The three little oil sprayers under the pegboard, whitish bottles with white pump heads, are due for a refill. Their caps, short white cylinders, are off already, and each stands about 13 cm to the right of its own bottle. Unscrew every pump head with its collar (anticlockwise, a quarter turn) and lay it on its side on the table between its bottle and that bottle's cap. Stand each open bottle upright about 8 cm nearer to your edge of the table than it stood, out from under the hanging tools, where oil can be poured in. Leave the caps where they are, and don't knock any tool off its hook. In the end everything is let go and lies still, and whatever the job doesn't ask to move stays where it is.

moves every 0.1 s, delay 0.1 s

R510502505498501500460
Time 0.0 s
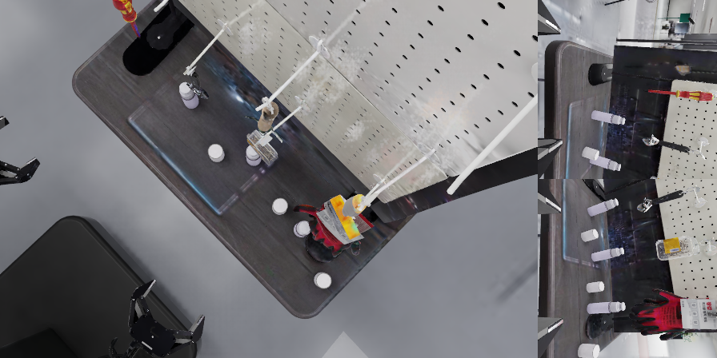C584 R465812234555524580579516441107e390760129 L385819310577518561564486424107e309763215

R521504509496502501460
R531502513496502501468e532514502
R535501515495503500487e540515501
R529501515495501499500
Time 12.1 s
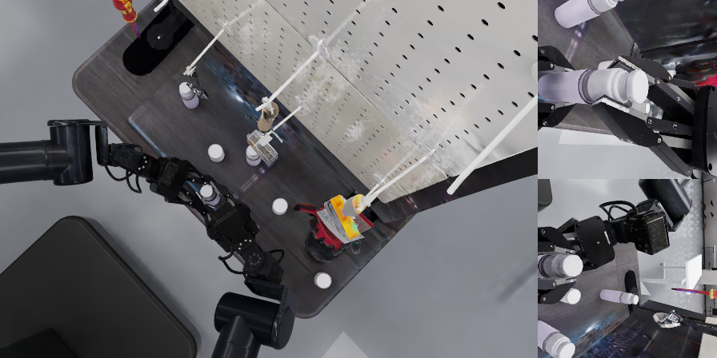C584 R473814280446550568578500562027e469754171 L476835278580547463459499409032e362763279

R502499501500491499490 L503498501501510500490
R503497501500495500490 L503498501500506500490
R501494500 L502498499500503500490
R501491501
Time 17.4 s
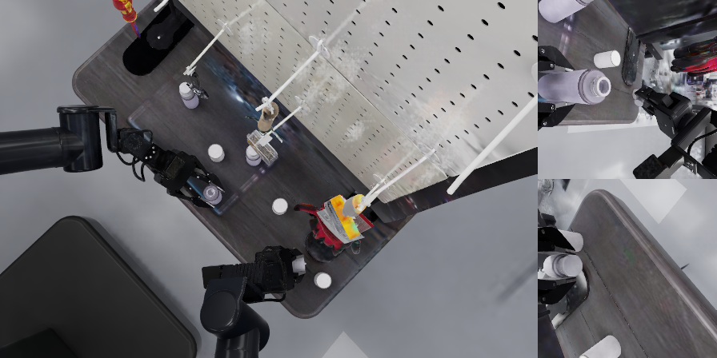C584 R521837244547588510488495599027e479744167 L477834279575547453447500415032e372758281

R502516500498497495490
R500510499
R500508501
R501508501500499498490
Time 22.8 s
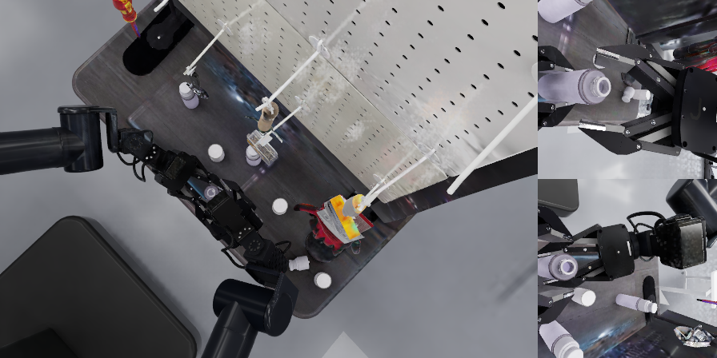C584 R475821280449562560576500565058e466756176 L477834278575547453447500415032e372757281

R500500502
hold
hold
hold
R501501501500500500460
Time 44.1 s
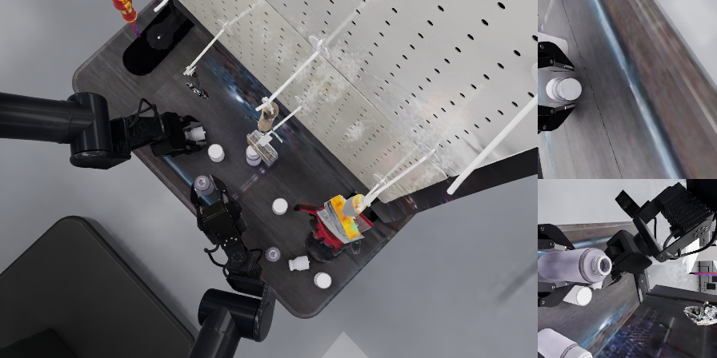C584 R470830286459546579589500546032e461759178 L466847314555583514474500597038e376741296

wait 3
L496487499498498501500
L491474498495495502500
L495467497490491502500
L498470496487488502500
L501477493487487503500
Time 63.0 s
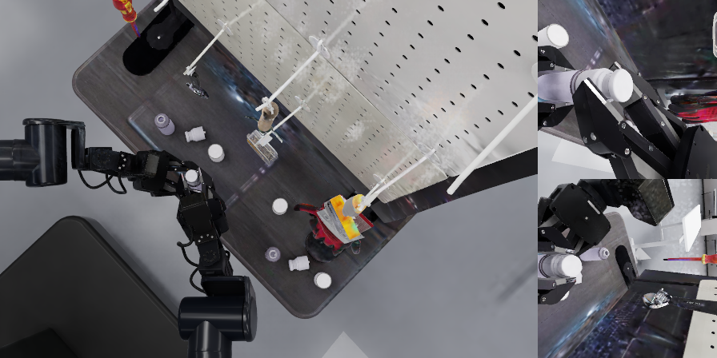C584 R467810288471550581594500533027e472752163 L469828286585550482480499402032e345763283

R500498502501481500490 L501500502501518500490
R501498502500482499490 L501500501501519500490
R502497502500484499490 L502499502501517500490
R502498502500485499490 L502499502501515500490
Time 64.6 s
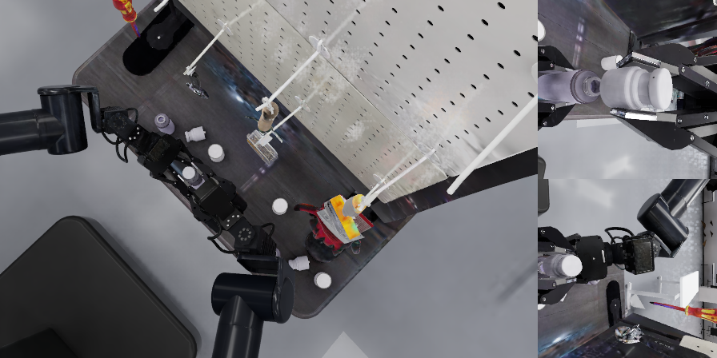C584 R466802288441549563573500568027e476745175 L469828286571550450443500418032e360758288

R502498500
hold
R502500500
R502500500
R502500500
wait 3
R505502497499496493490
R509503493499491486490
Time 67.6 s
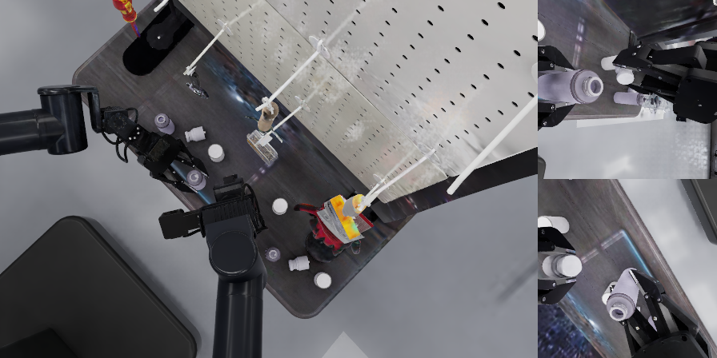C584 R488820282501594533472468591027e481732187 L469828286571550450443500418032e360758288

R507521502498489484490
R508520503498490484490
R507521503499489484490
R508521503499489483490e488511510
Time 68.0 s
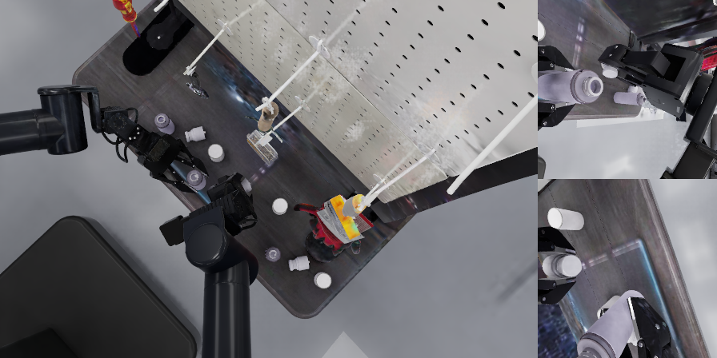C584 R491828284517592534452478585027e478733192 L469828286571550450443500418032e360758288

R507522502498490485490
R503524501498491487490
R505522501499493489490
R503522500499494492490
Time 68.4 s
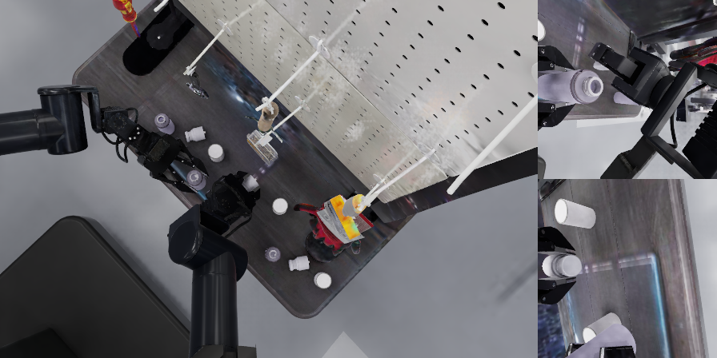C584 R495835286532587537437490577027e473737196 L469828286571550450443500418032e360758288

R503519500499496494490
R502517500499497495490
R501511499499498497490
R501510498499499498490
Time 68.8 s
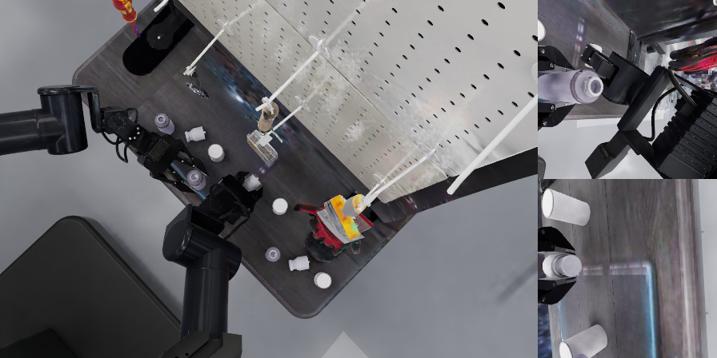C584 R496841287537585539432496573027e468740200 L469828286571550450443500418032e360758288

R502510499499499498490
R500509499
R499508499499499498490
R500509499
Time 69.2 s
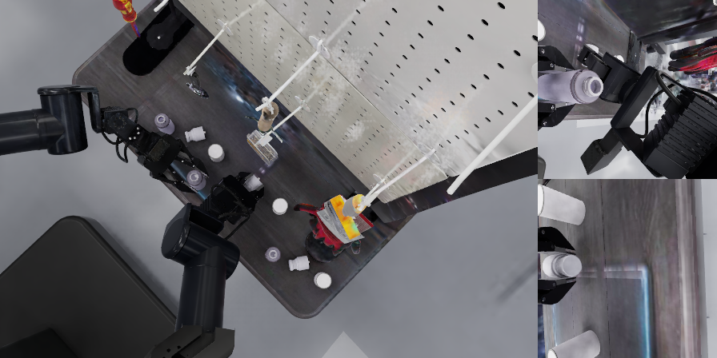C584 R497844287538584539431498573027e465742202 L469828286571550450443500418032e360758288

R499509499499498499490
R500508499499498498514
R501509499499499498513
R499507499500499499511
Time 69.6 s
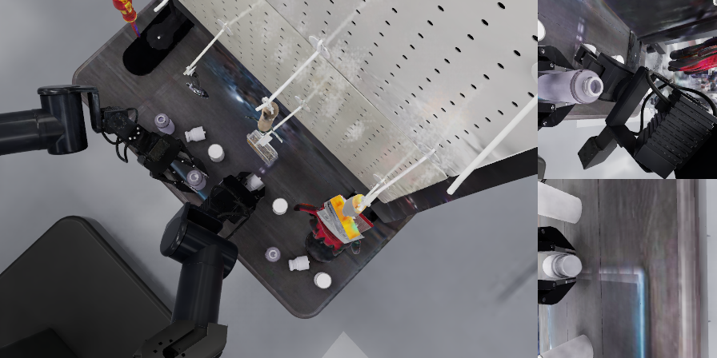C584 R497846288539583539430499571032e463743203 L469828286571550450443500418032e360758288

R499504498
R500502497
R499502498
R499502498
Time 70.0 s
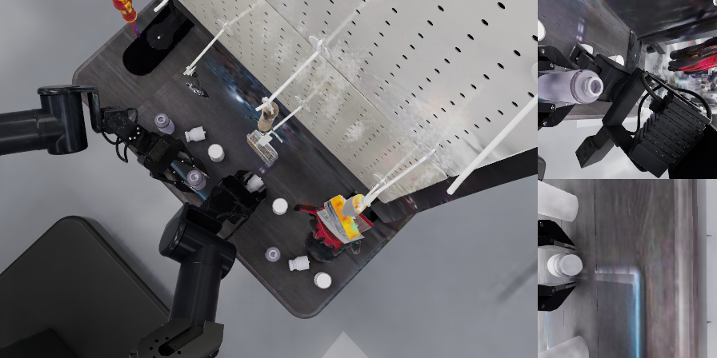C584 R497847288539583540430499571038e461744204 L469828286571550450443500418032e360758288

R499502498
R499502499
hold
hold
hold
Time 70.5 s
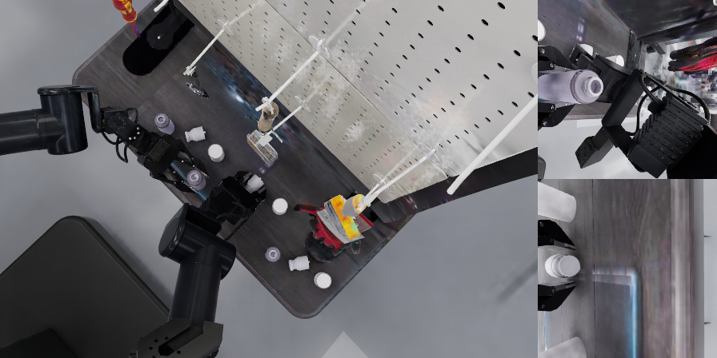C584 R497848287539583540429500571038e462744203 L469828286571550450443500418032e359758287

hold
R497491496 L504501500500492500490
R493481493 L507503501500484500490
R492470492 L506504498499482500490
R490465492 L505505498499482500490
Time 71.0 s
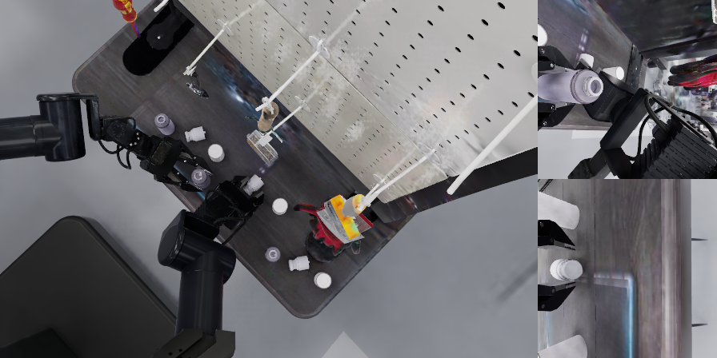C584 R495844284540583538430501571038e468742199 L472828287578550462456501410032e356759287

R494476496 L502503497499490500490
R496480496 L503505497499490500490
R496478492 L507506502500483500490
R497473488 L509508497499481500490
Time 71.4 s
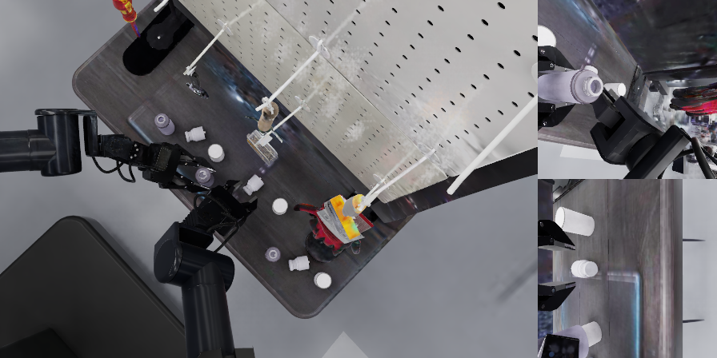C584 R492835280539583539429500571038e477737191 L474830288584550479475501403032e353763283

R496472489 L509509495498482500490
R496473489 L509511497498482500490
R497473489 L510511497499482500490
R498482494e506497486 L509513497499481500490
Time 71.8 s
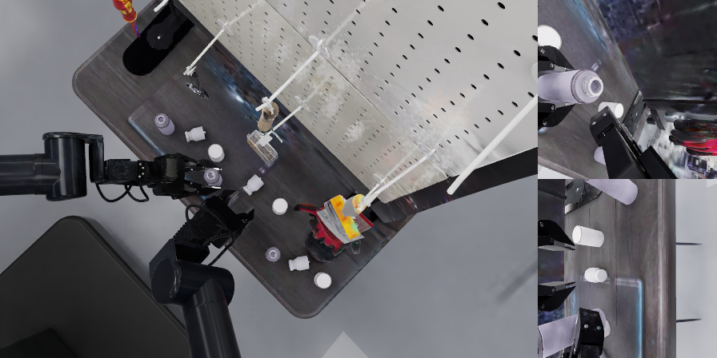C584 R491825275539583539429500571038e483732184 L478833288587550503503501400032e354767275

R500492500e501501494 L509513497499481500490
L508514497499484500490
L508513497499487500490
L506512498499492500490
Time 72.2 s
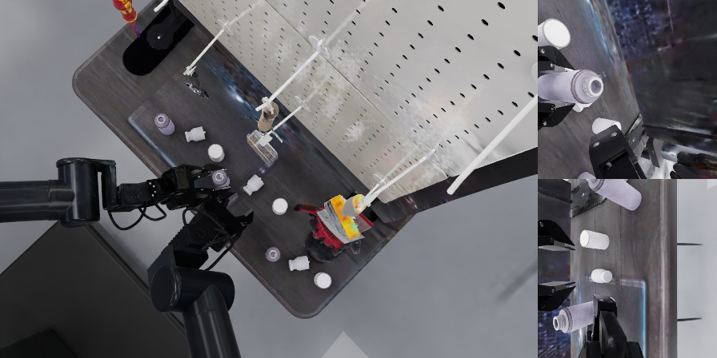C584 R491822274540583540429500571038e484731181 L481838289583550524527501404032e360769266

L505510498499495500490e515496497
L503506501500497500490e510495504
L503505500
L503506500
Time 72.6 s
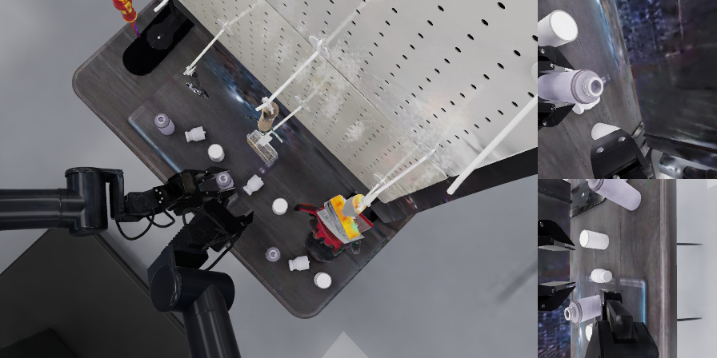C584 R491822274539583540429500571038e484731181 L483841288582549529534500406032e365768264

L501507499
L502505499500500501514
L502506499500500501514
L502504499500501500512
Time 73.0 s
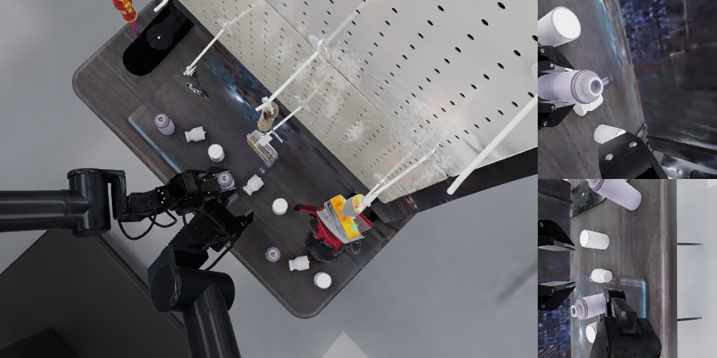C584 R491822274539583540429500571038e484731181 L483844289581550530534500406036e368767263

Le504497504
Le502498505
hold
hold
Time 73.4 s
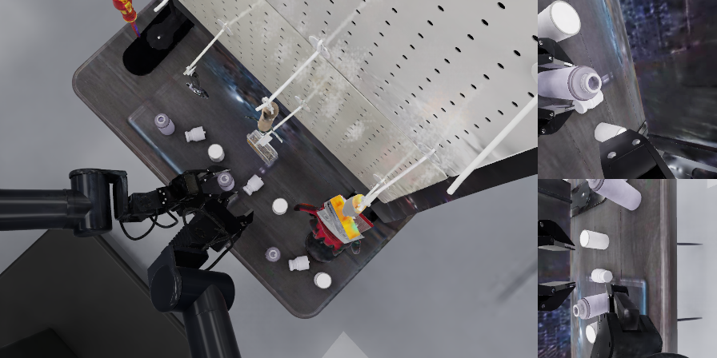C584 R491822274539583540429500571038e484731181 L484844288582550529533500406044e369767264

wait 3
L492494497
L485488495
L478484491
L474482490
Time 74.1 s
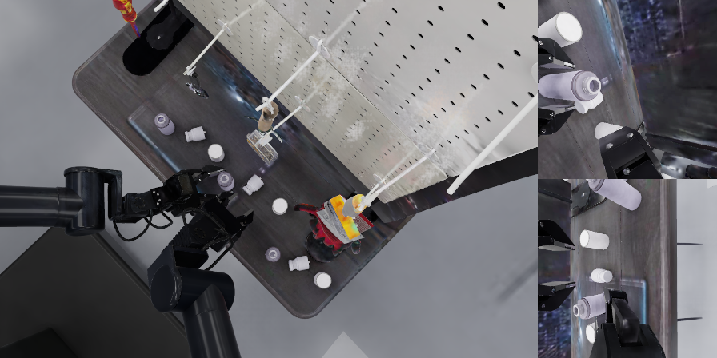C584 R491822274539583540429500571038e484731181 L480841288581550530534500406044e362768267

L476480490
L479481491
L483482492
L485483493e480497512
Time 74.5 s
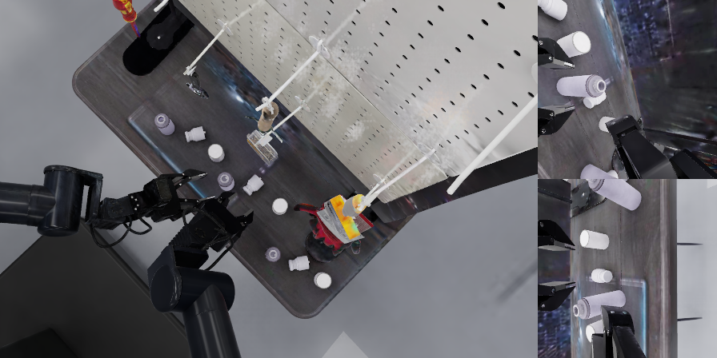C584 R491822274539583540429500571038e484731181 L472833284582550529534500406044e349769271

L484482494e481496512
L484481493
L490489495
L496497498
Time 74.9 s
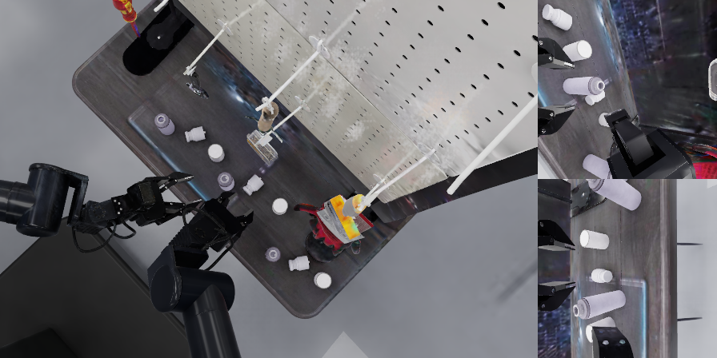C584 R491822274539583540429500571038e484731181 L466826282582550529534500406044e342768275

hold
hold
hold
hold
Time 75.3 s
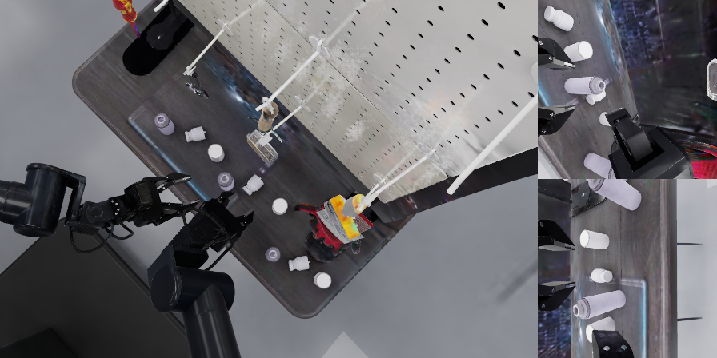C584 R491822274539583540429500571038e484731181 L465826282582550529533500406044e341768275

hold
hold
hold
hold
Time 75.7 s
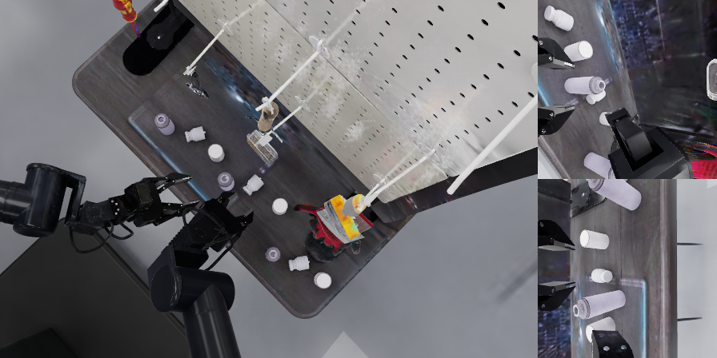C584 R491822274539583540429500571038e484731181 L465826282582550529533500406044e340768275

hold
hold
hold
hold
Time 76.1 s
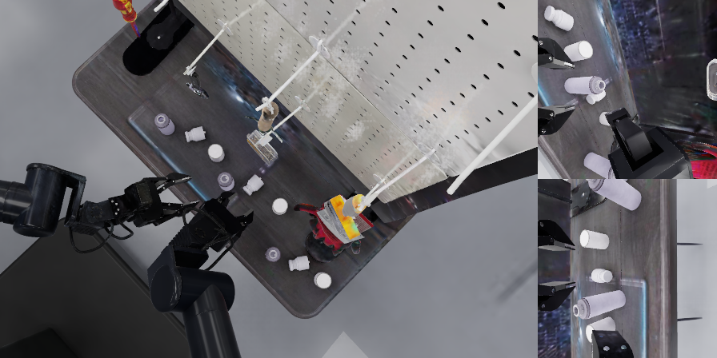C584 R491822274539583540429500571038e484731181 L465826282582550529533500406044e340768275

done
